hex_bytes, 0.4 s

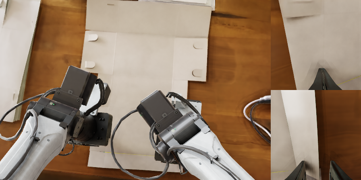R 100 926 45, 10 99 -3, 99 -10 -12, 31. L -72 935 81, 35 94 -5, 93 -35 -10, 0. Camera 951, 0 98 19, 100 0 0

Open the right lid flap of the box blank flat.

8068057FB7F68027FDB228027FF800800800800FFF
